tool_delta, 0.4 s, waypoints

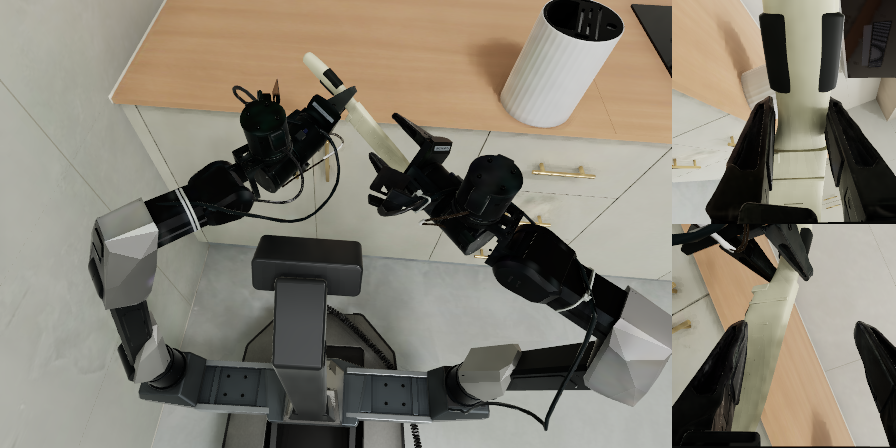R 80 414 403, -54 1 84, 41 -87 27, 65. L 24 426 504, 62 -5 78, 27 -92 -28, 29. Camera 797, 1 85 53, 100 -2 0

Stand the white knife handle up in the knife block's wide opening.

R502511516499510532501 L502501499494501534471
